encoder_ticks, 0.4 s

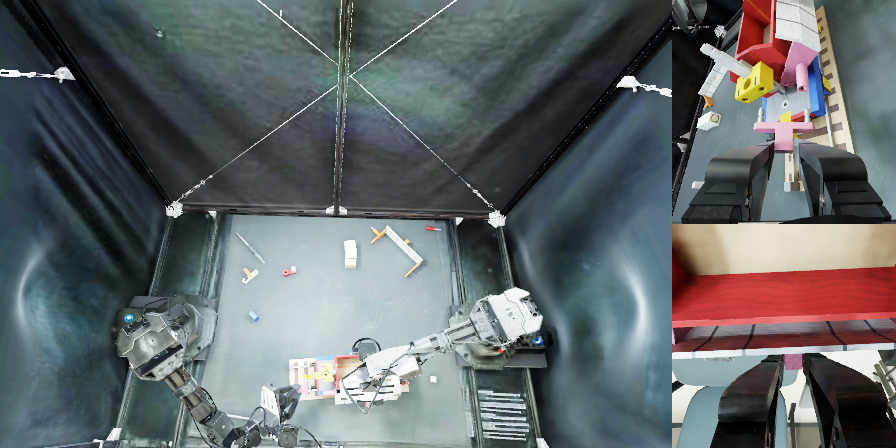R joints 19 12 10 19 64 98, -206 -96 125, -30 -2 -95, 7 -100 0, 11. L joints -51 19 21 64 70 -74, -176 94 111, 54 -65 -53, -73 -6 -68, 15. Camera -229 15 1235, 45 -1 -89, 2 -100 2
2267,2184,2156,2262,2775,3164,11,1465,2264,2290,2777,2846,1204,15

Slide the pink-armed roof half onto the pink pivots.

2267,2183,2158,2263,2774,3162,0,1484,2279,2265,2783,2838,1220,0
